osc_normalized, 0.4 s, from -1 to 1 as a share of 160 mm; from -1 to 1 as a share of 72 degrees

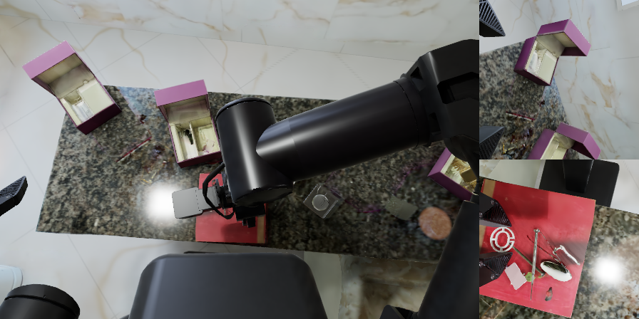R 240 -18 39, 0 0 -100, 96 26 0, 32. L 271 432 184, 75 -33 -58, -41 -91 -2, 103. Camera 143 -13 742, 29 2 -96, 7 -100 0

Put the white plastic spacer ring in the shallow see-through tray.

[0.002, 0.002, 0.113, 0.001, -0.001, 0.000, 1.00, 0.000, 0.000, 0.000, 0.000, 0.000, 0.000, -1.00]
